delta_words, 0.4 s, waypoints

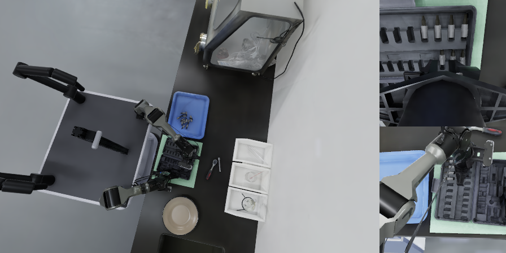R -127 1307 40, 10 94 34, 99 -5 -15, 0. L 2 1295 136, 0 100 -7, 95 -2 -31, 17. Camera 1337, 1 97 26, 100 -1 0

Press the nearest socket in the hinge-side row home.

R left 3 down 11 near 1 tipnear 1 tipleft 1 L right 16 up 5 near 3 tipnear 1 cw 18 tipright 16 open 1
